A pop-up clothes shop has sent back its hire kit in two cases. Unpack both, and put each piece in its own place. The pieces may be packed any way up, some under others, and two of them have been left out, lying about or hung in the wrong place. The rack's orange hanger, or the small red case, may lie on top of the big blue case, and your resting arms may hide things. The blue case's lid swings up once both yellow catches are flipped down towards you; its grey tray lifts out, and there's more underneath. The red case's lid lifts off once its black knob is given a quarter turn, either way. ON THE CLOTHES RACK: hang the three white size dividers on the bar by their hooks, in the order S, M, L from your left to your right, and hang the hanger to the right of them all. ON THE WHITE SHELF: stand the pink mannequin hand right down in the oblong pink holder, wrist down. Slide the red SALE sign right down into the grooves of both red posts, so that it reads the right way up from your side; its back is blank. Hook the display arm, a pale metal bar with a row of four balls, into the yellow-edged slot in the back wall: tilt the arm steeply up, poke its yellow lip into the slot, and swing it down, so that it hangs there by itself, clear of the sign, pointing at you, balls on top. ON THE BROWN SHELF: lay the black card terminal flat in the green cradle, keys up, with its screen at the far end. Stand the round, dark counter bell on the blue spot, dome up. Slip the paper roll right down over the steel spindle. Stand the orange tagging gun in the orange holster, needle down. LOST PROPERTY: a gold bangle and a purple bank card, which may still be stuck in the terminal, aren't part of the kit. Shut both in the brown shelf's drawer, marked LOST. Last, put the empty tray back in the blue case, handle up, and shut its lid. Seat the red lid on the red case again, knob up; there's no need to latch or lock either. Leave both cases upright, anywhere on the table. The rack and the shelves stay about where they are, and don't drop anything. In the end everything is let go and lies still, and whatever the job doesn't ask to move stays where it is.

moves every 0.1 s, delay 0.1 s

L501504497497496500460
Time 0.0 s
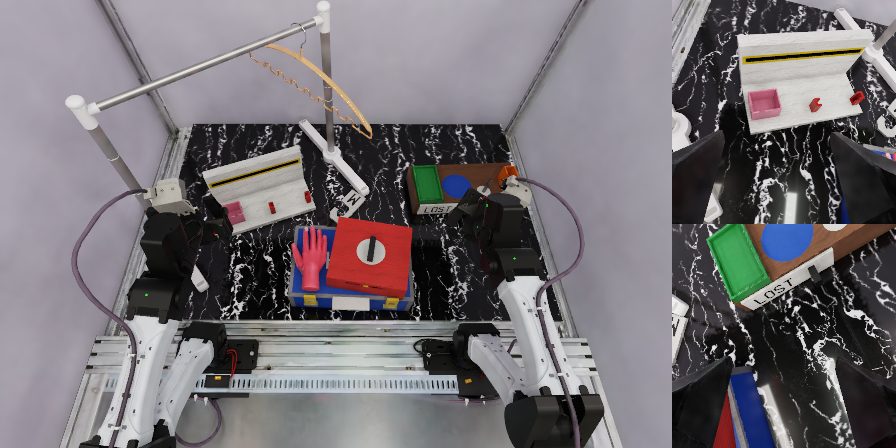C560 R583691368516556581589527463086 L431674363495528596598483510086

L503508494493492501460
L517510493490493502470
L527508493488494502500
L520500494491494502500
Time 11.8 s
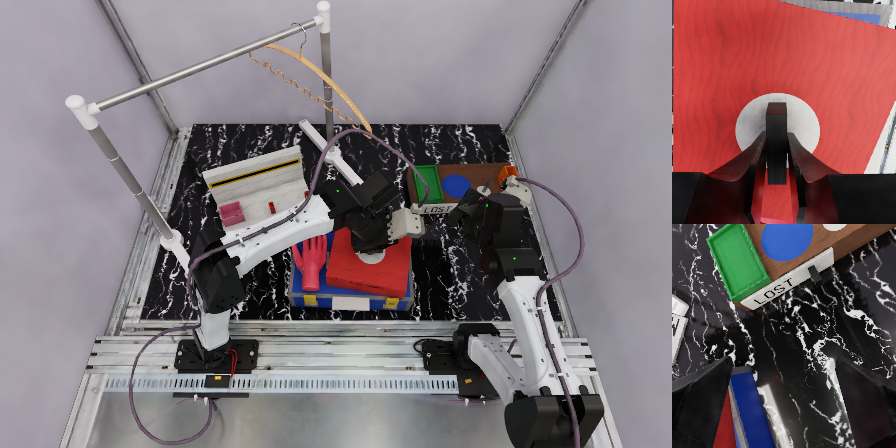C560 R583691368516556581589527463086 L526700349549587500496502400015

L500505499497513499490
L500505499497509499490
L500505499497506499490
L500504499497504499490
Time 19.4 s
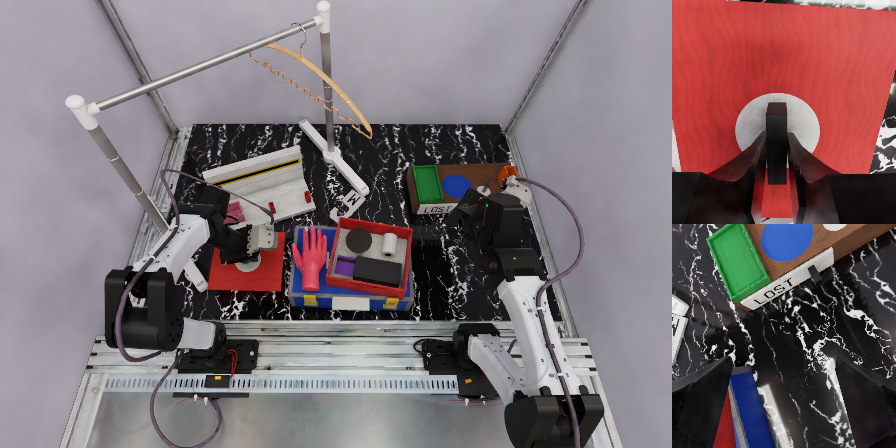C560 R583691368516556581589527463086 L445726355546589506503505400015

L507515489496499495490
L507513488495499495490
L507513486494499495490
L507513485494499496490
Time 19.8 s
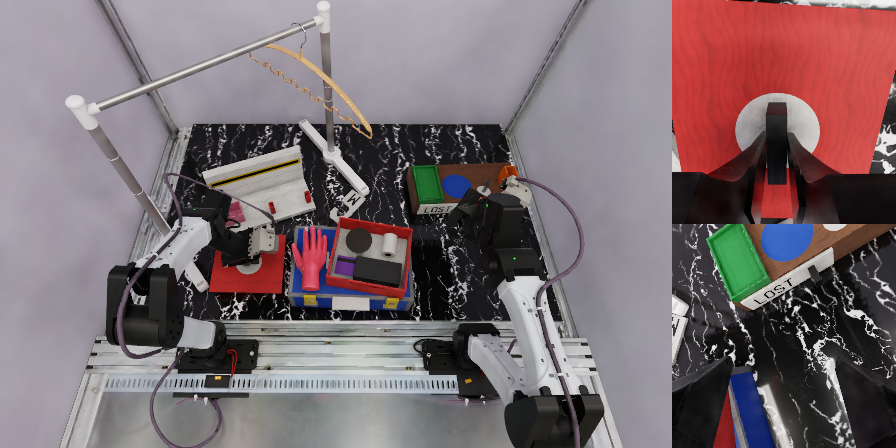C560 R583691368516556581589527463086 L445730354546589505503504400015

L507513484493499496490
L507510486494499496490
L506508487495499496490
L506507488495499496490
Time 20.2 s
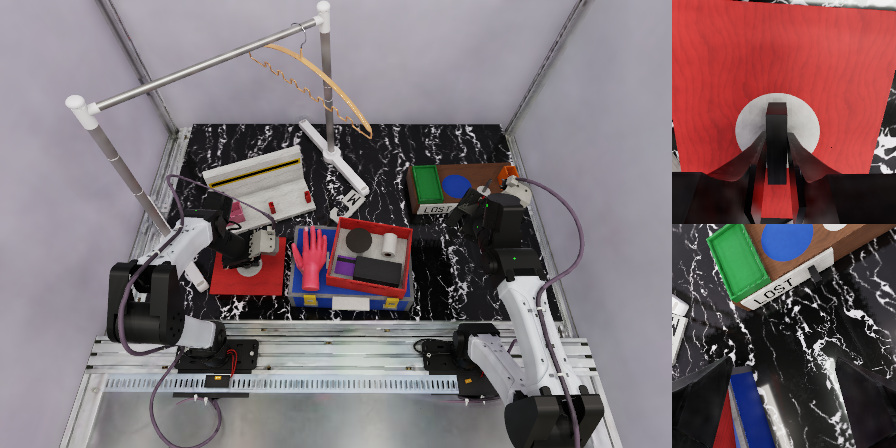C560 R583691368516556581589527463086 L445731354546589504504503400015

L506507487495499496490
L506506488495499496490
L506506487495499496490
L505506489496499496490
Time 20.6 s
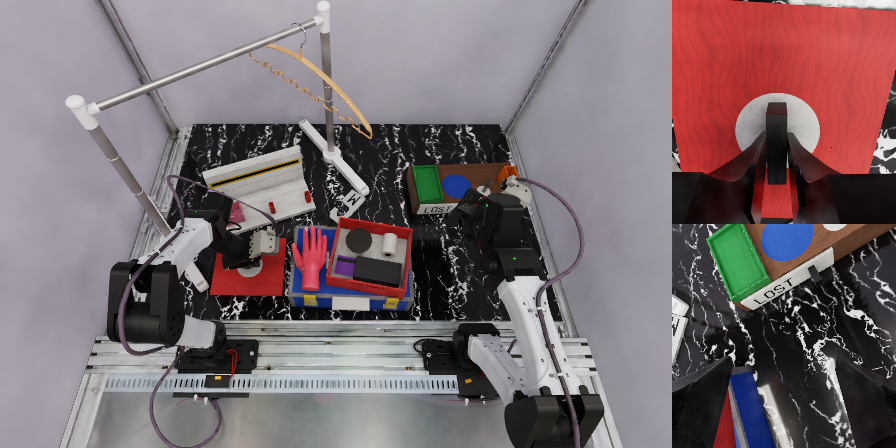C560 R583691368516556581589527463086 L445732353547588503504501400015

L504504492497500497490
L502502495
hold
hold
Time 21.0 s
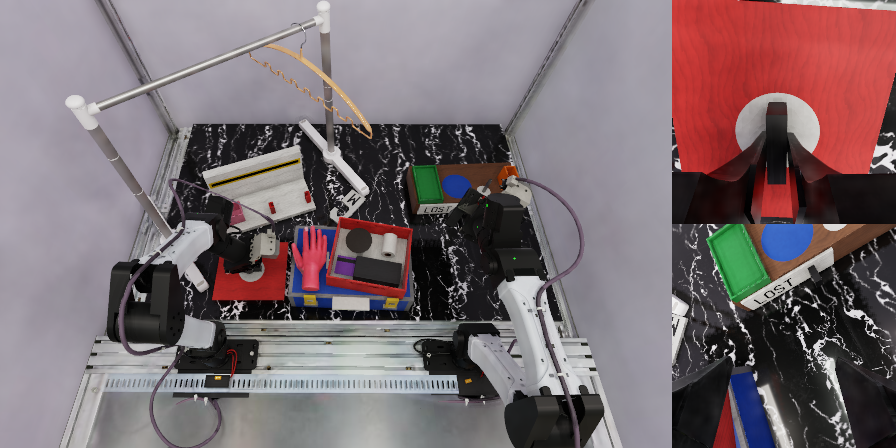C560 R583691368516556581589527463086 L446733350549587501505499400015

hold
R496505494494500500463 L500499501500500500518
R493511489489500500463 L500499501500500500518
R483513485482498500474 L500499499500500500517
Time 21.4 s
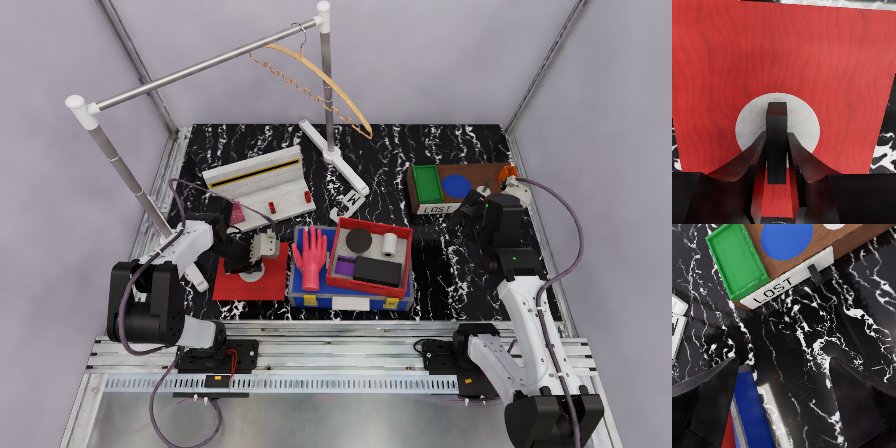C560 R582693367515560579589526463050 L447733350550587501505498400030

R476510483478498500500 L499500497499500500500
R470505484476496500500 L498494495498500501500
R468504483474496500500 L497488493497501501500
R468505482473496500500 L496482492497501501500
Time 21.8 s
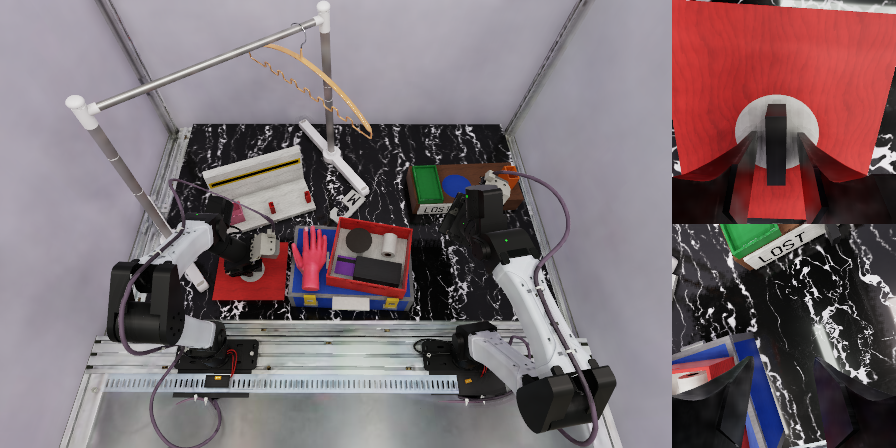C560 R571695365508575565593519467049 L447733349550587499505497400032

R467505481472496500500 L495475496
R466505480472496500500 L494470500
R465505479472495500500 L494469501
R464504478472494501500 L495472501501501501500
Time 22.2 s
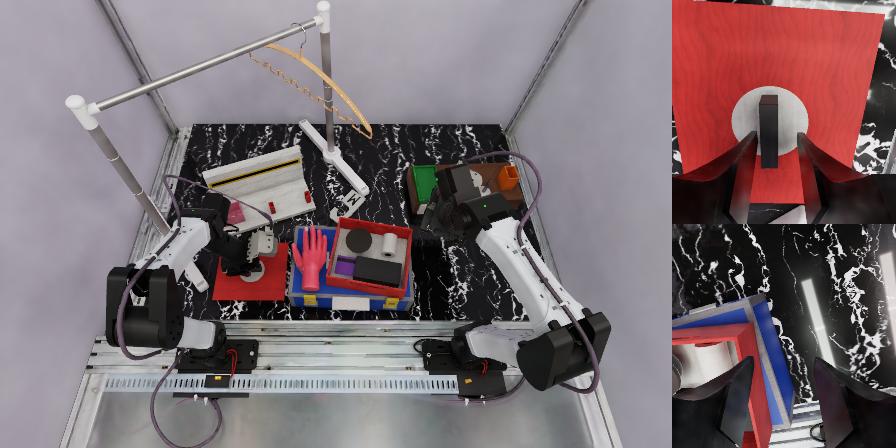C560 R560696363504589545595510471049 L446727349550587499505496400032

R463504477471494501500 L495475502502501501500
R463502477471494501500 L496482503
R463502477471493500500 L497487504503500501500
R465502480474494500500 L497490504
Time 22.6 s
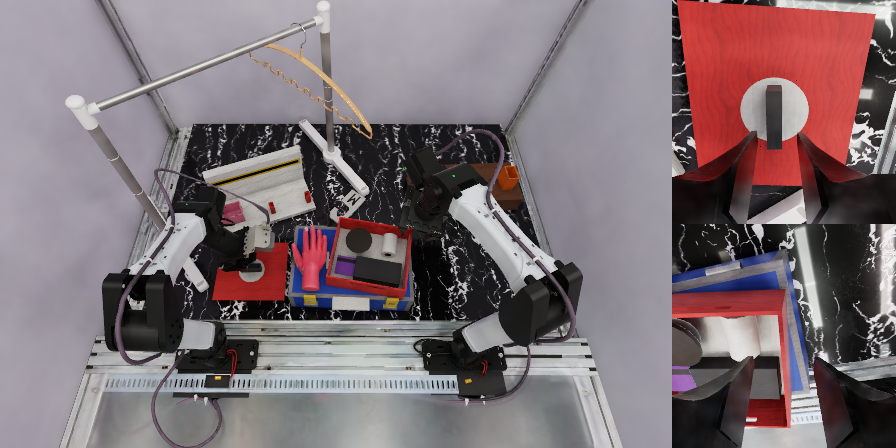C560 R547698361501598522597504478049 L445723350550587499505497400032

R469501483477495500500 L498492503
R479500485483497500500 L498492503
R486502487487498500500 L498492503
R491505489491499500500 L497492503
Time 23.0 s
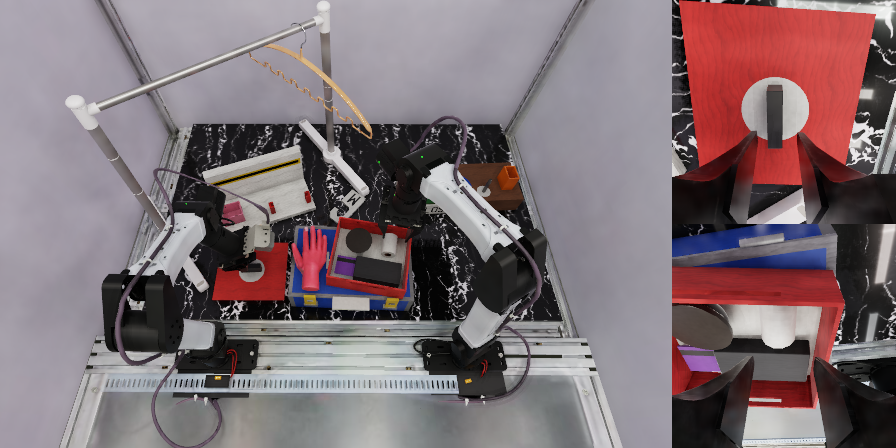C560 R538699360499600507599502483049 L445722350550587500505497400032

R492506492493500500500 L498493503
R492507494494500500500 L498495502
R493505495495500500500 L498498501
R495506495496500500500
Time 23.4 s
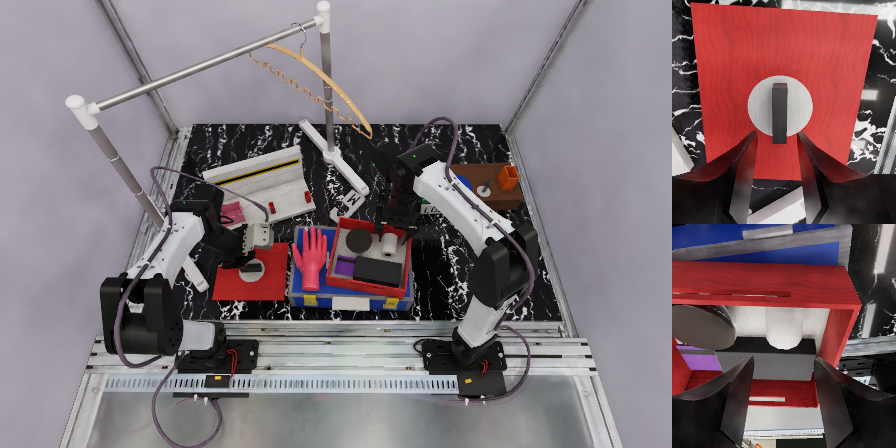C560 R536702359499600502599501484049 L445720350550587501505499400032

R497506495496500499500
R499508494496501499500
R500510492496501498500
R501510492496501498500
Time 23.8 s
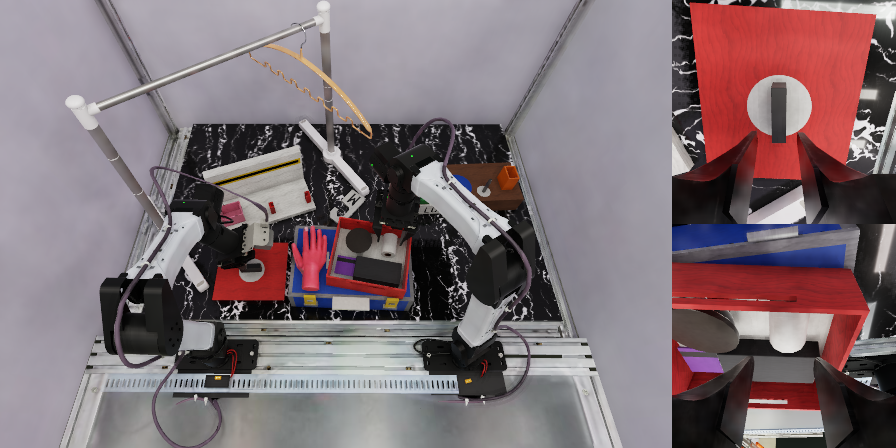C560 R535703360499600503599502485049 L445720350550587501504499400032

R501508491495501498500
R501505491496501498500
R501505491496501498500
R501505491496501498500
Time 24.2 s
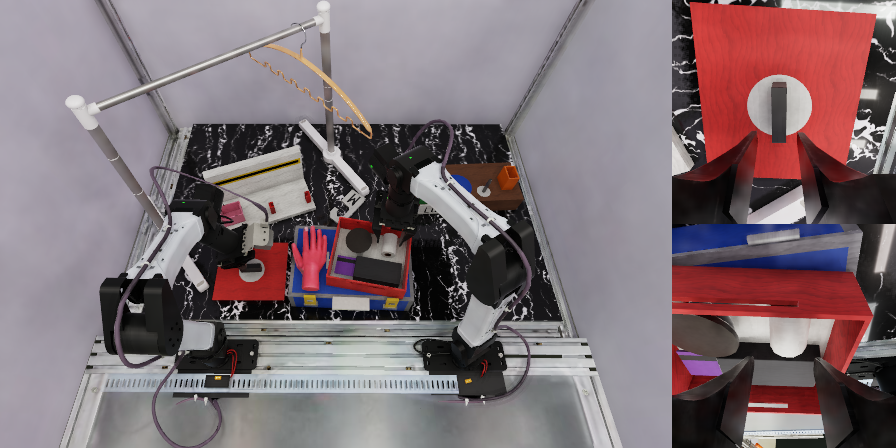C560 R535704360499600502599502485049 L445720350550587501504499400032

R501505491495501498500
R502504492496501498500
R502503494496500499500
R503502494497500499500
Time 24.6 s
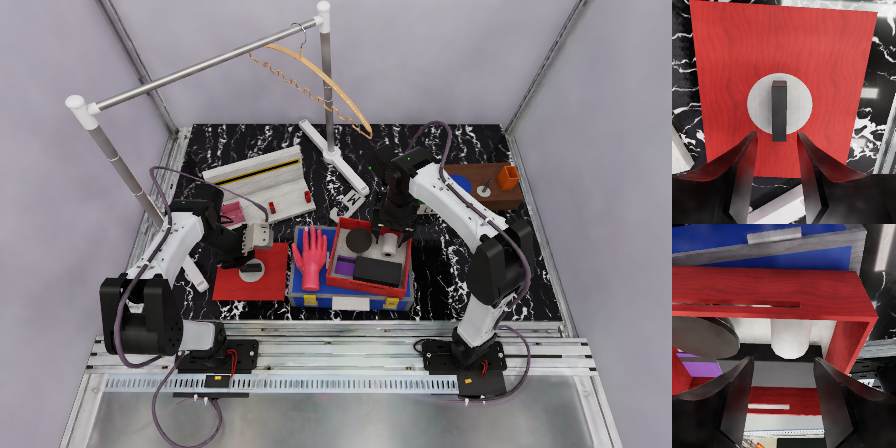C560 R535705359499600501599501484049 L445720350549587501504499400032

R502500495
R502500497
hold
hold
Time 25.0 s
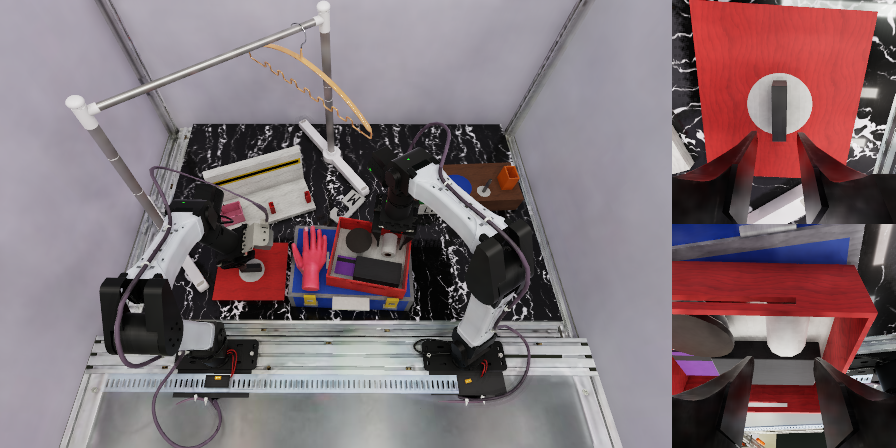C560 R535705358500600499599500484049 L445720350549587501504499400032

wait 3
R499504502501502501500
R498509503502504501500
R498513502502505501500
R498512503503505502500
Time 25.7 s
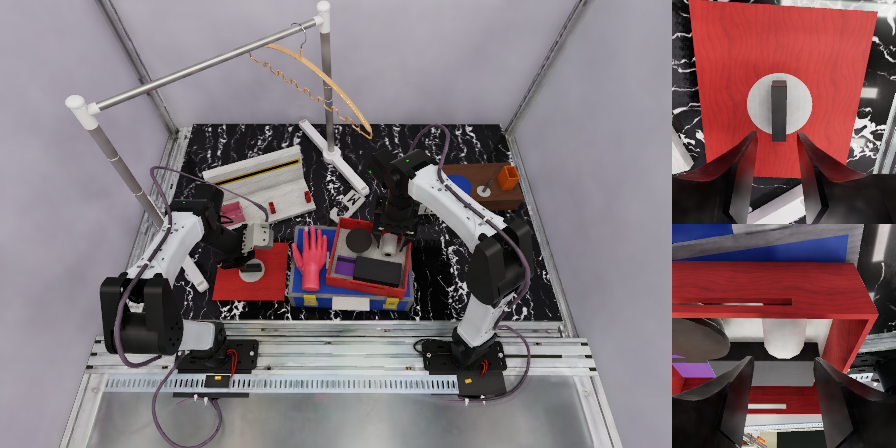C560 R536708356501600497598498482049 L445720350549587501504499400032

R497510505504503503500
R497508506505503503500
R496503507505502503500
R496501507505502503500
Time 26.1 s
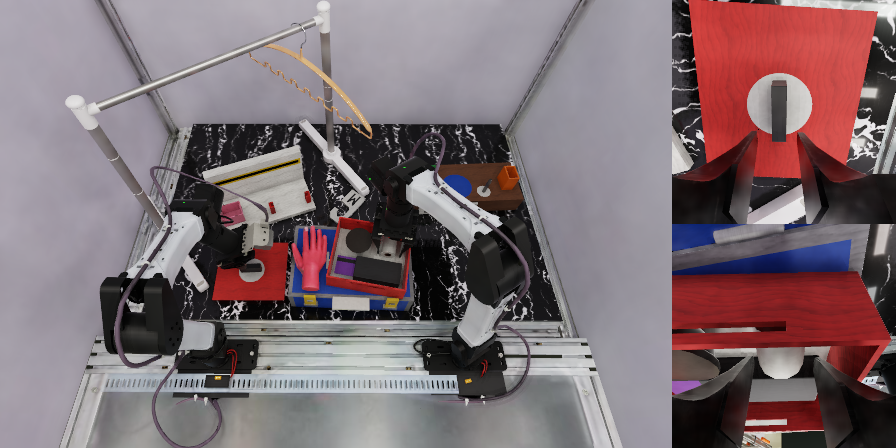C560 R536713356502600496598497480049 L445720350549587501504499400032

R497500507505501503500
R498502506505501503500
R499503503504501502500
R499502503503501502500
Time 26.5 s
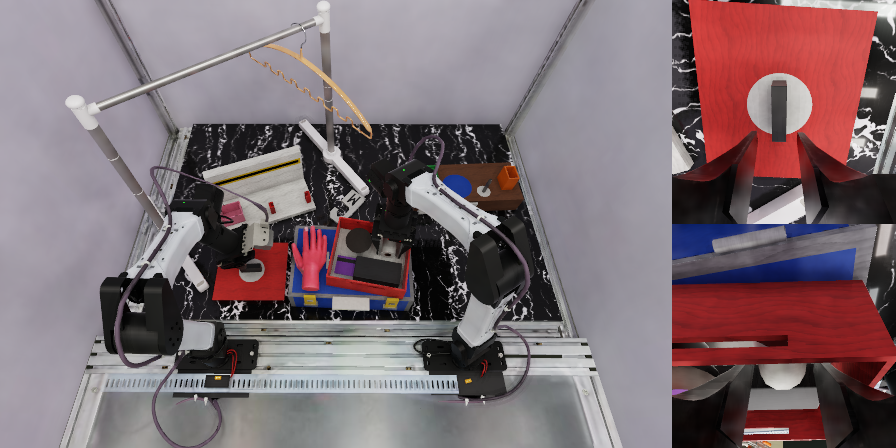C560 R536715356501600496598498480049 L445720350549587501504499400032

R499500503503501502500
R498497504504501502500
R498497504504501502500
R498496504504501502500
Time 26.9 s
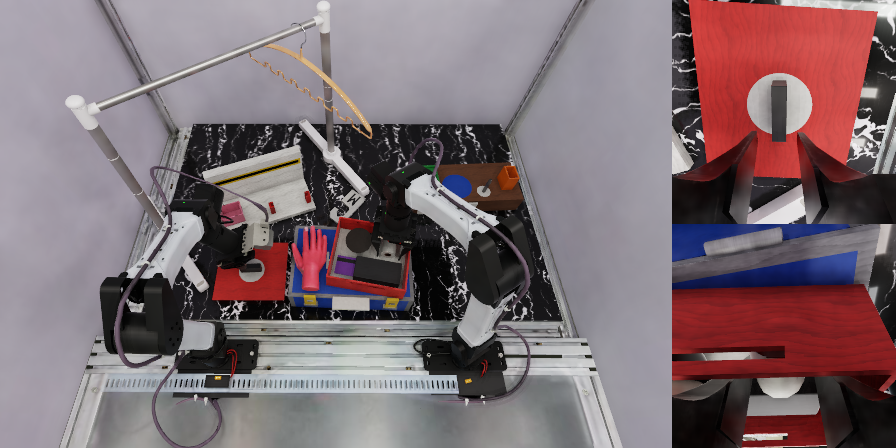C560 R536716356502600496598498480049 L445720350549587501504499400032

R498496504504501502500
R499495504504501502500
R499495504504501502500
R499495504503501502500
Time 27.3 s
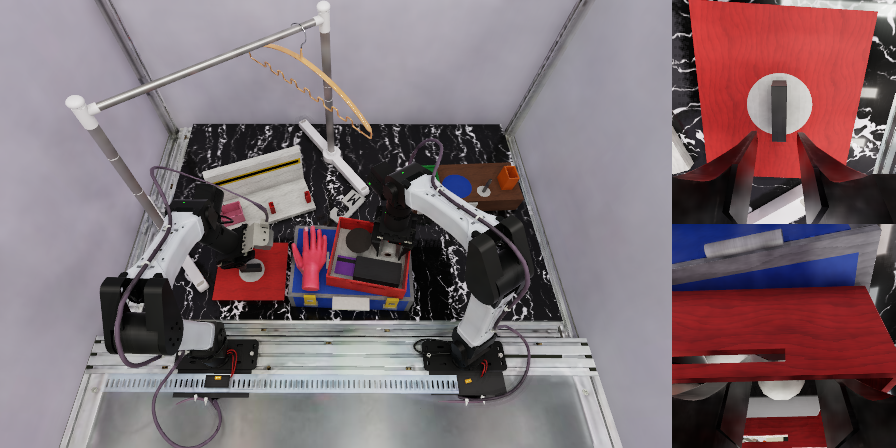C560 R536716356501600496598498480049 L445720350549587501504499400032

R499495503503500502500
R499496502
R499498501
hold
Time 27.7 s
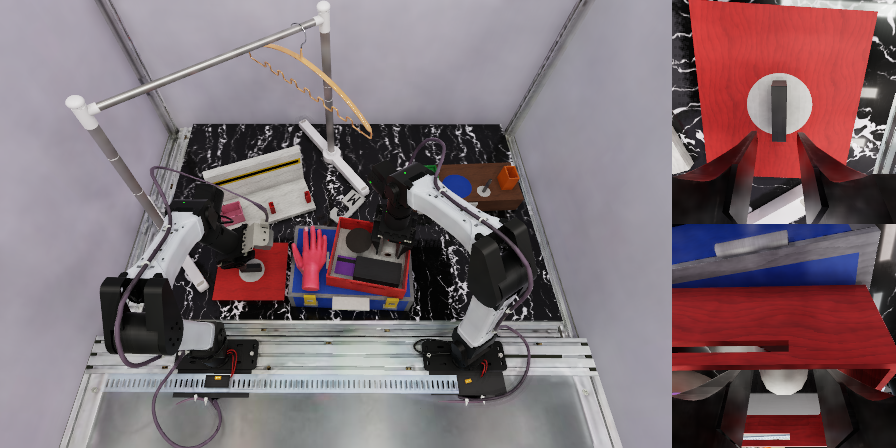C560 R536714356499600499598500479049 L445720350549587501504499400032

hold
hold
R501501500499500499474
R501501500499500499474
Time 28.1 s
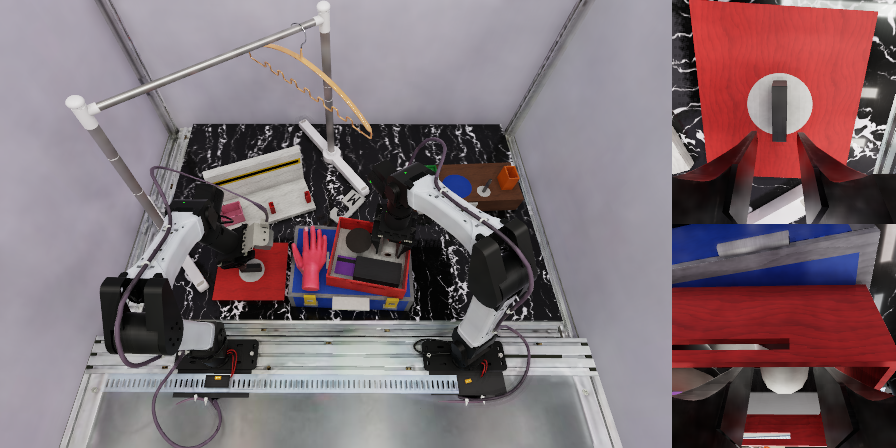C560 R536714357499600499598500479041 L445720350549587501504499400032

R500501500500500500481
R500500500499500500486
R500500500499500500486
R500501500500500500486
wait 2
R501500498499500499490
R502500497
R504493494497500498490
R506486491496500497490
R506475490495500497490
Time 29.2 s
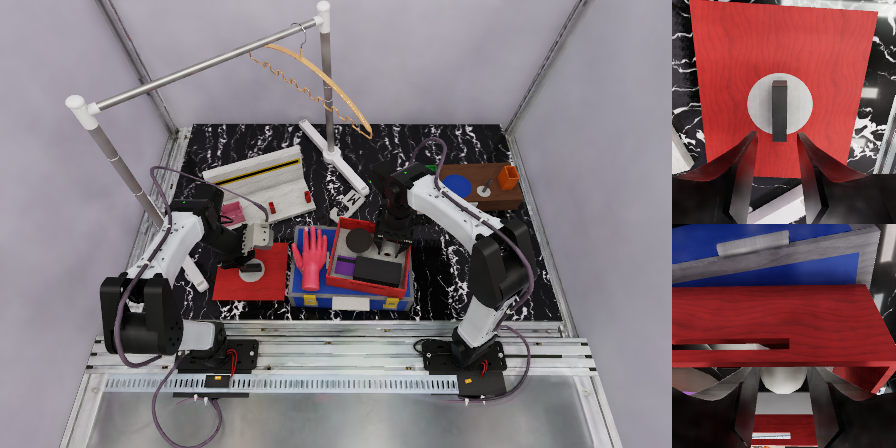C560 R536714355500600497598499479037 L445720350549587501504499400032

R504465493497500498490
R502461497
R501463498499500499490
R500471500500500500490
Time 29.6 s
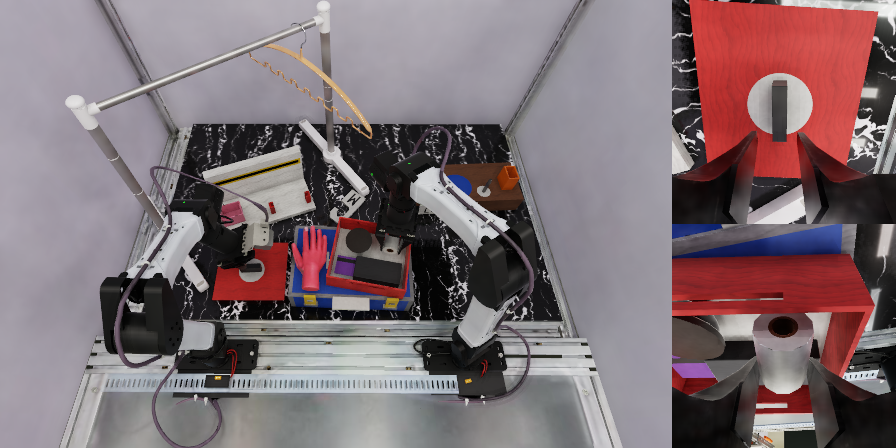C560 R536704356500600498598499479037 L445720350549587501504499400032

R498479503501500501490
R499490502
R499495501
R499498500
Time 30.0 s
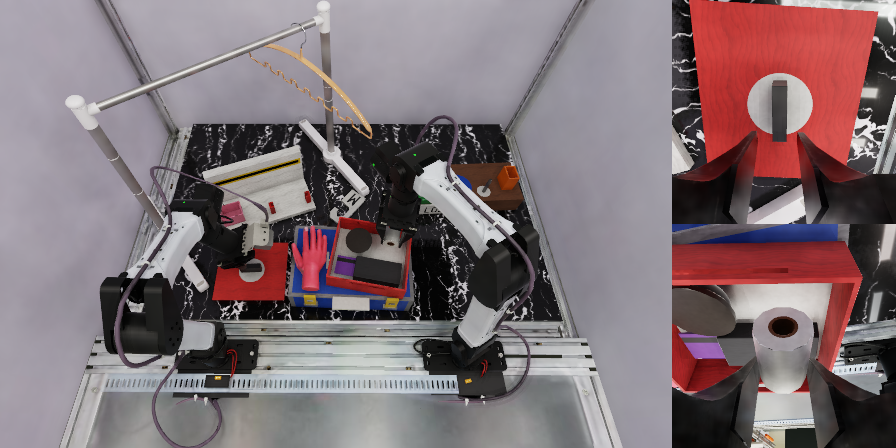C560 R536699356499600499598501479037 L445720350549587501504499400032

R499498501
R499498502
R499498502
R499499502
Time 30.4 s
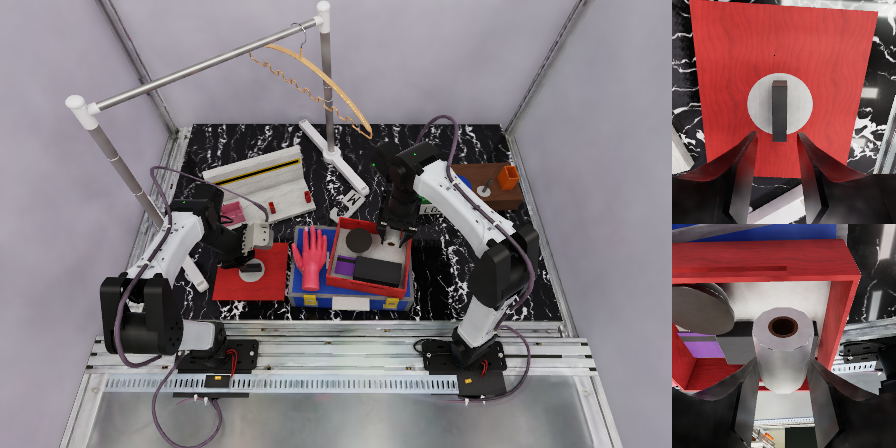C560 R536698356499600499598501479037 L445720350549587501504499400032

hold
hold
hold
hold
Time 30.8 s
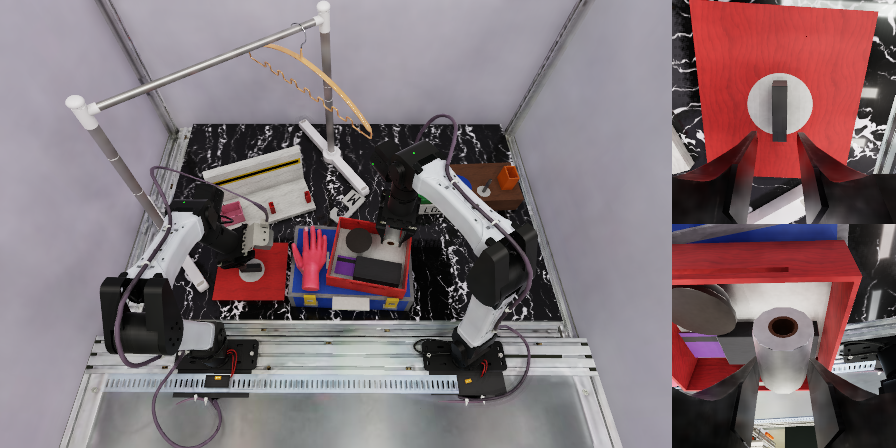C560 R536698356500600499598500479037 L445720350549587501504499400032

hold
R501497501504498501490
R502495502508496502490
R510492509515494503490
R519490515522493504490
R530489523527492504490
R538490532531492503490
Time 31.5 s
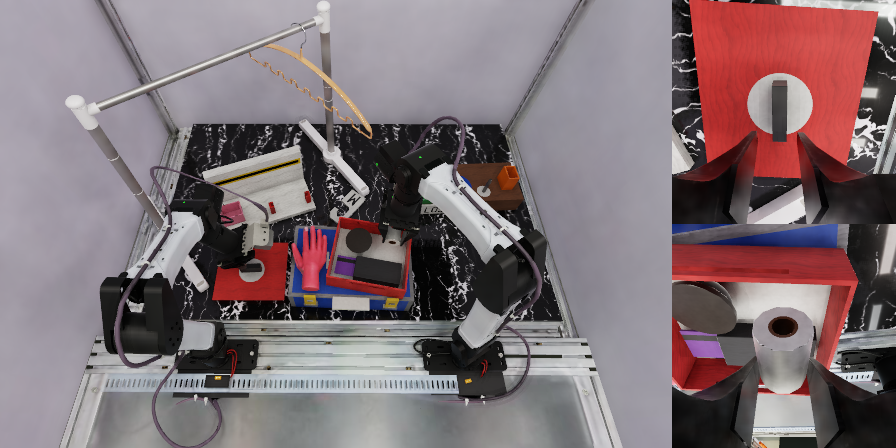C560 R539697357495599510599506484037 L445720350549587501504499400032

R540494539532492501490
R539497542532491500490
R527498536526492499490
R527496537527492499490
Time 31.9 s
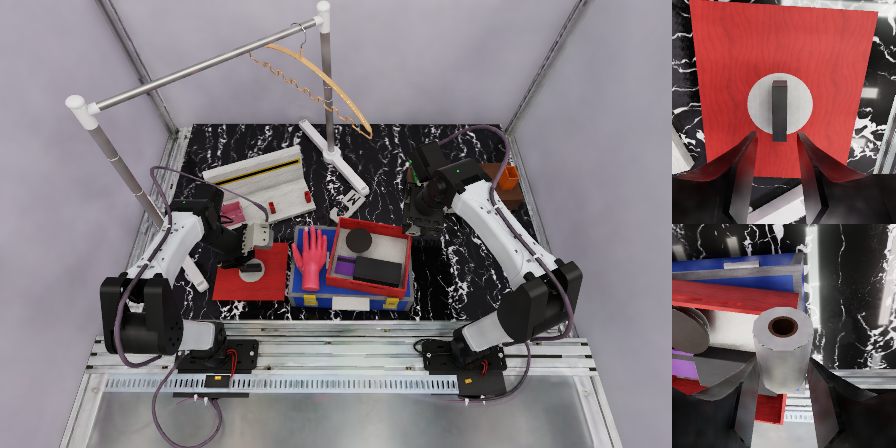C560 R551696365492594532599511490037 L445720351549587501504499400032

R528494539528492499490
R524495532524493499490
R527491535526493500490
R526490537529492500490
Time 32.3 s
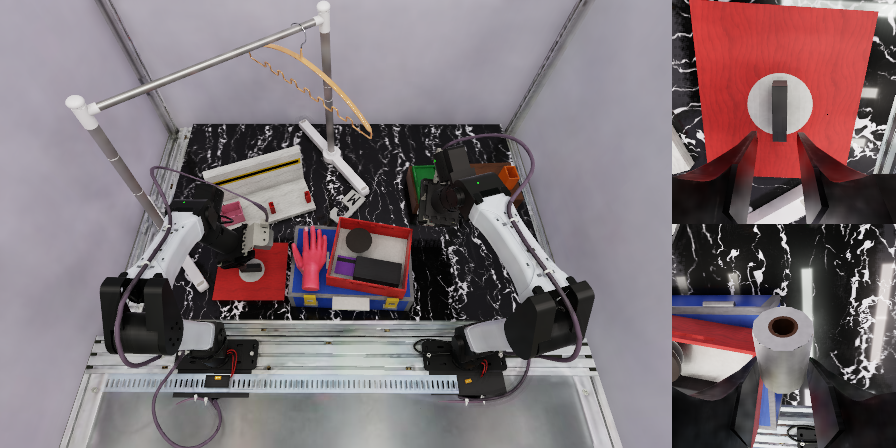C560 R560697372492588547599511496037 L445720351549587501504499400032

R520492531525492501490
R524489534527492500490
R523484539530490500490
R518486535527491500490
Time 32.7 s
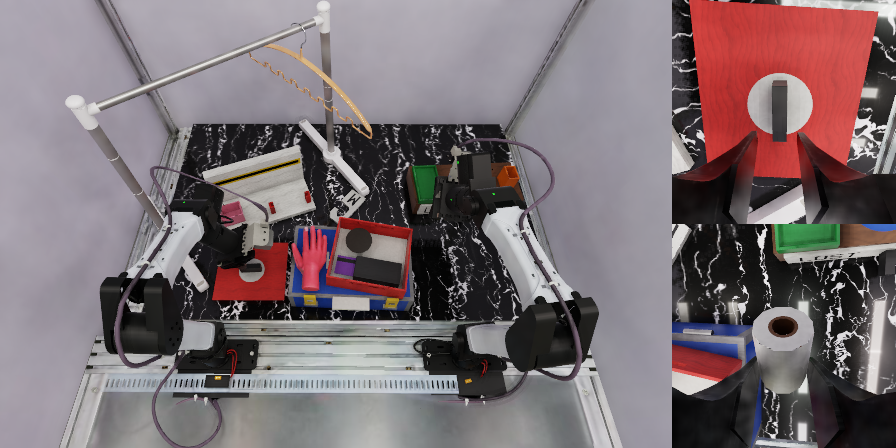C560 R568698379489579561599512502037 L445720351549587501504499400032

R523485536529491500490
R524482537531490500490
R518483531528491500490
R523479533531491499490
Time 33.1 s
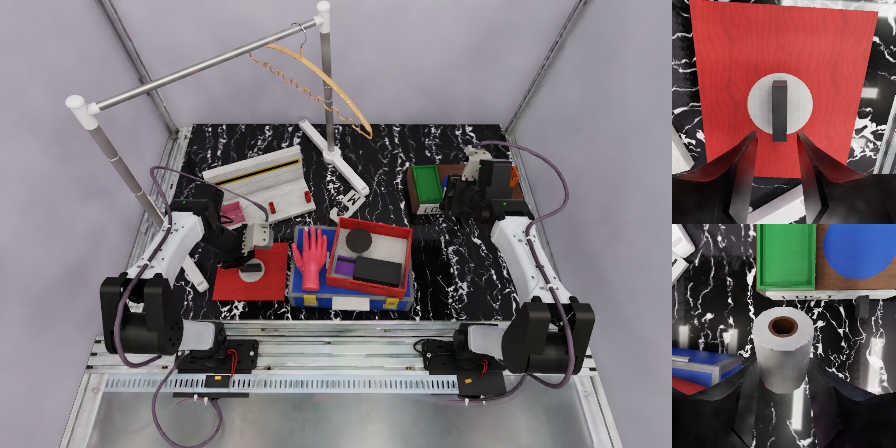C560 R578700386487568573599513506037 L445720351549587501504499400032

R522475537534489498490
R517476532531490498490
R524475534532491497490
R523477535533489496490
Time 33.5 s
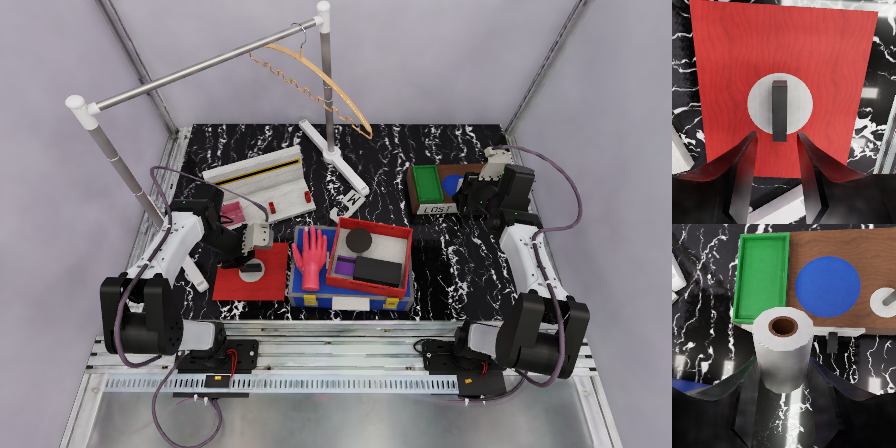C560 R586697393484551584599512512037 L445720351549587501504499400032

R518481530528489496490
R523481529530490496490
R523476530533489495490
R517476524529490495490
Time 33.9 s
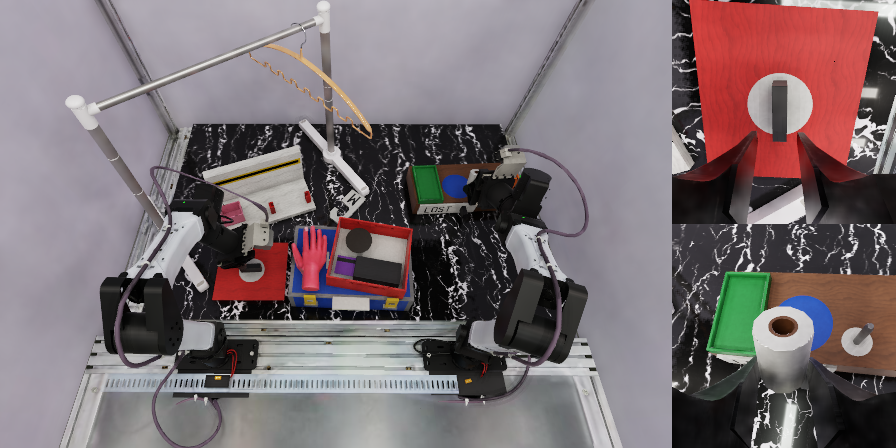C560 R594697401478534591598510519037 L445720351549587501504499400032

R521475523531491494490
R520470522534490494490
R524473523535490494490
R527479520532491495490
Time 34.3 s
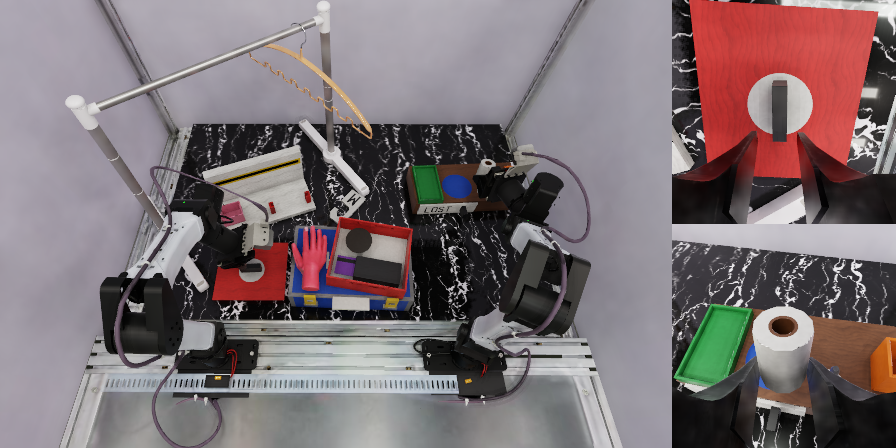C560 R603697409474515596597504525037 L445720351549587501504499400032

R520484514526493495490
R511482511523493495490
R507479508520495494490
R504478506517496494490
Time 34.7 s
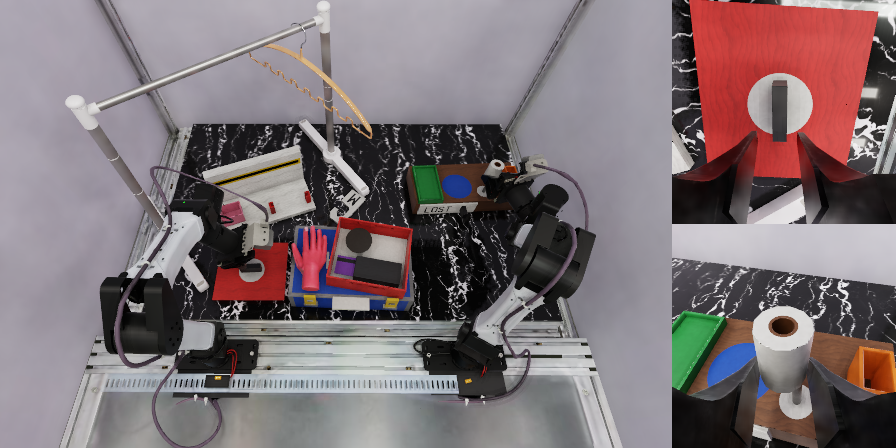C560 R609702413471504596596503529037 L445720351549587501504499400032

R503483502513498495490
R502485501510499496490
R502489500508499497490
R502492500506499498490
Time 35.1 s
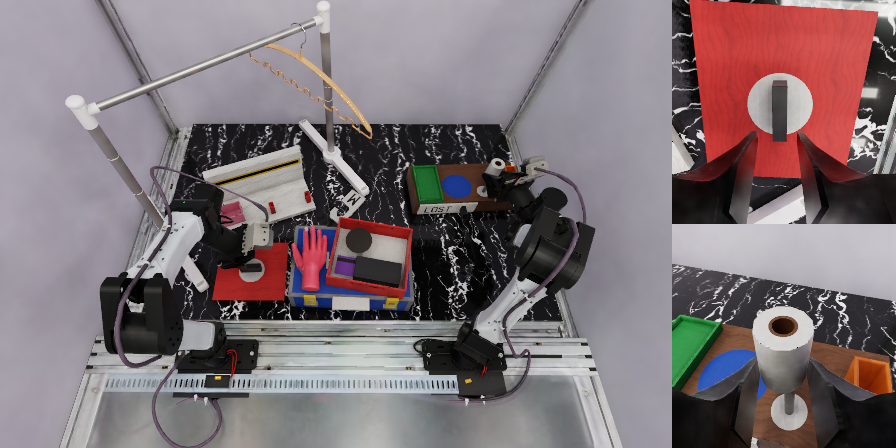C560 R610702414469499595595500531037 L445720351549587501504499400032

R502494499505500498490
R502494499505500498490
R502494499505500498490
R502492499505500498490
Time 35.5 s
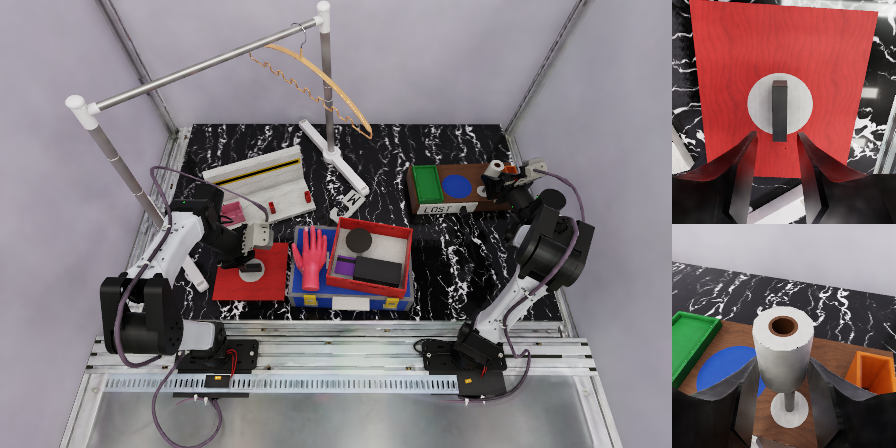C560 R610704414469499595595501531037 L445720351549587501504499400032

R502491499505500498490
R502488499506500497490
R502488499506500497490
R502488499506500497490
R502488499506500497490
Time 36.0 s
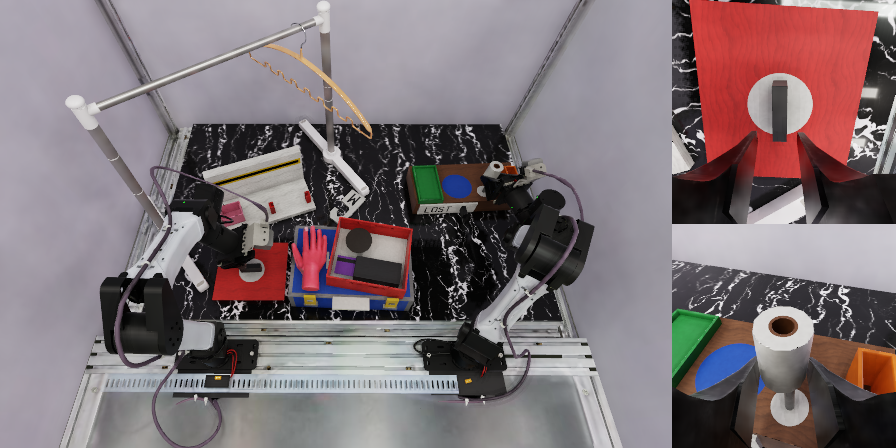C560 R610705414469499595595502531037 L445720351549587501504499400032

R502488499505500497490
R501491499504500498490
R500494499
R499496500
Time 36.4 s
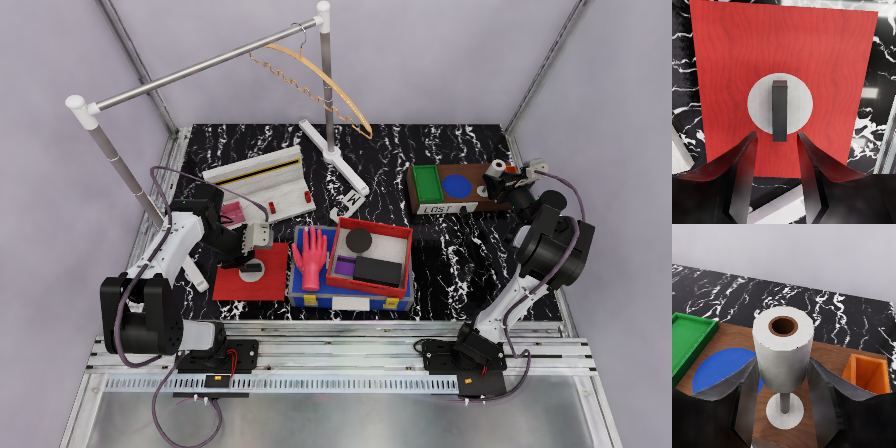C560 R611703414469496595595498531037 L445720351549587501504499400032

R499498499
hold
hold
hold
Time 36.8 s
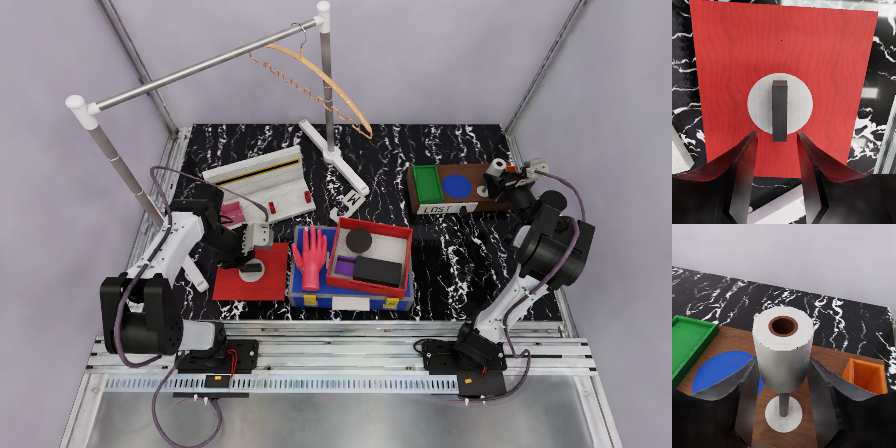C560 R611702414469495595595497531037 L445720351549587501504499400032

R500503500
R500507500
R500508500
R501510500
R501513500
R501513500
R501511500
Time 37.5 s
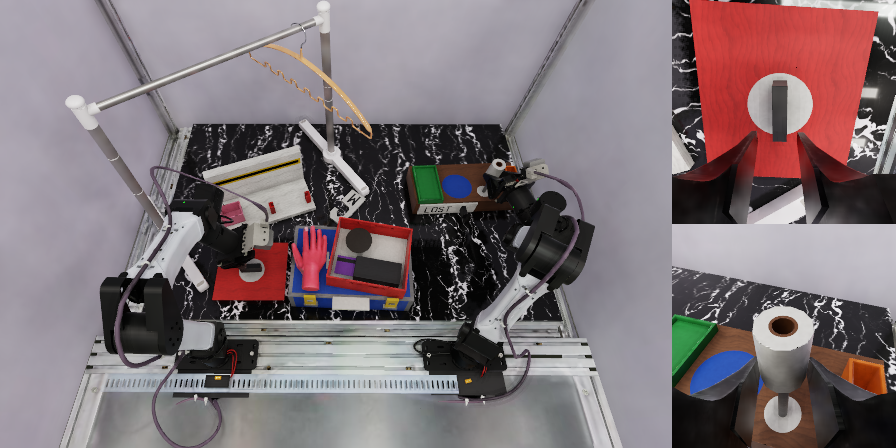C560 R611703414469495595595497531037 L445720351549587501504499400032

R500508499
R500507499
R500507499
R500508499
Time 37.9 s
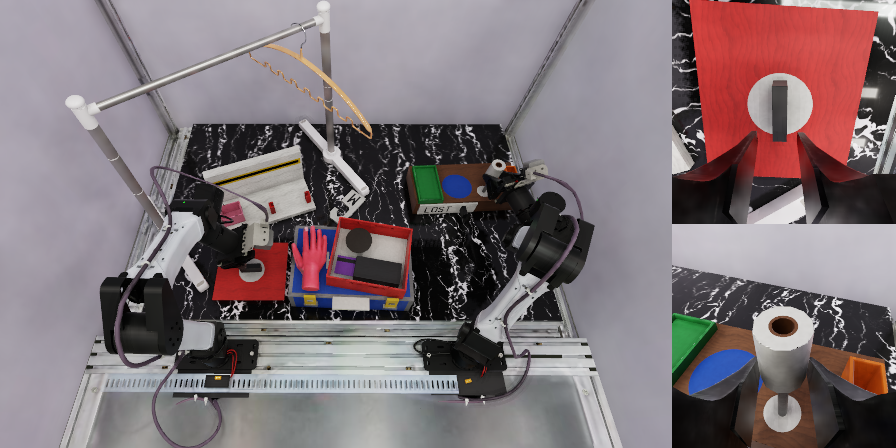C560 R611703414469495595595497531037 L445720351549587501504499400032

R500507499
R500506499
R500504499
R500502499
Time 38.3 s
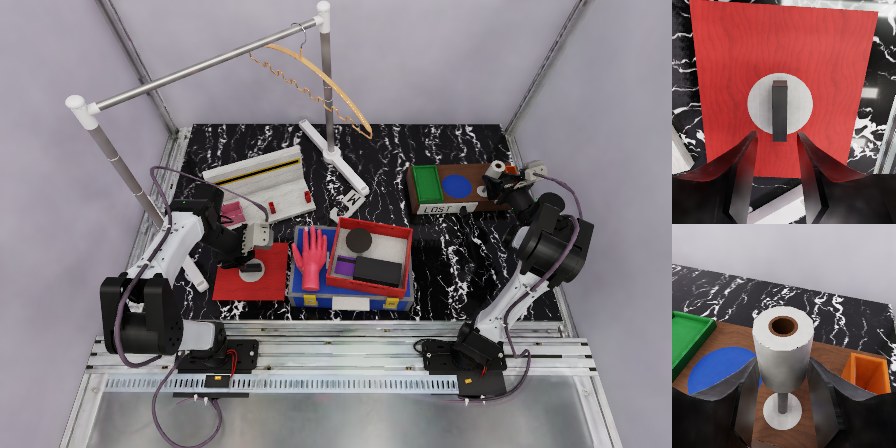C560 R611705414469495595595498531037 L445720351549587501504499400032

R500502499
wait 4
R500502500
R500503500
R500505500
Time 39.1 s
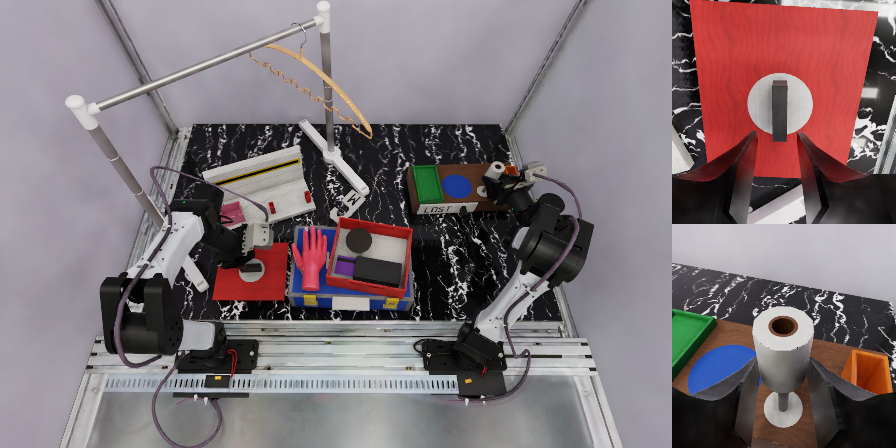C560 R611706414469496595595498531037 L445720351549587501504499400032

R500505500
R499505500
R499506500
R499507500
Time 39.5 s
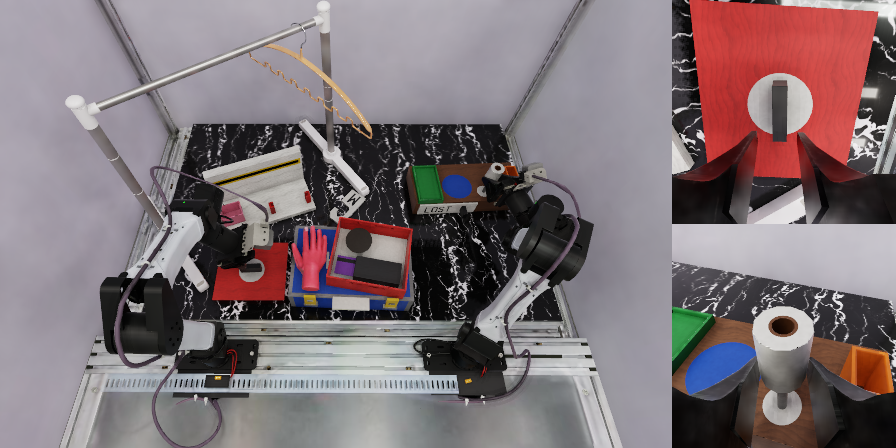C560 R611706414469495595595497530037 L445720351549587501504499400032

R499508500
R499508500
R499507500
R499507500
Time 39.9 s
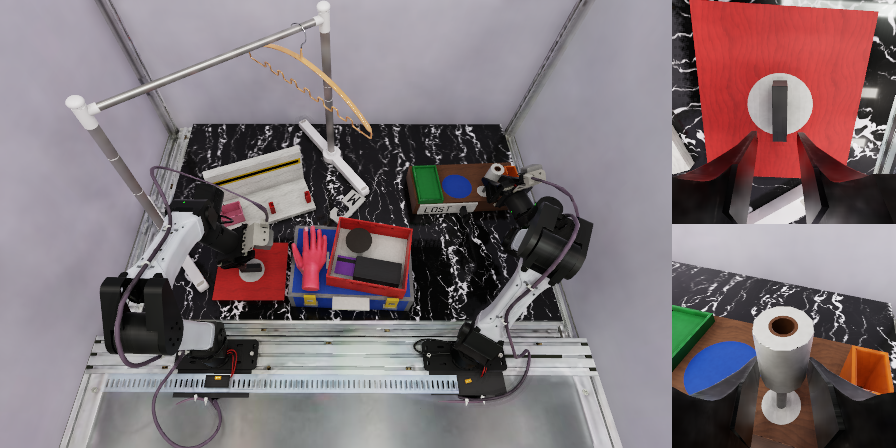C560 R611707414469494595595496531037 L445720351549587501504499400032

R499506500497501502490
R499506501
R499505501
R499503501
